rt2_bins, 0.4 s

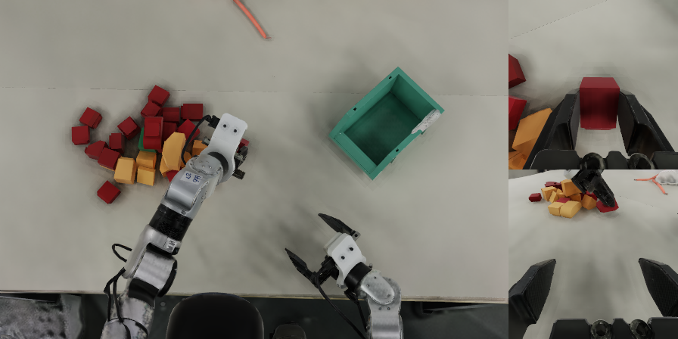R 253 -126 56, 63 71 -30, 74 -67 -4, 82. L 426 7 35, 58 -30 -76, -44 -90 1, 31. Camera 45 -40 1227, 27 1 -96, 3 -100 0

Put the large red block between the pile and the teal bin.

0 128 128 128 128 128 128 0 128 127 121 128 128 128 255
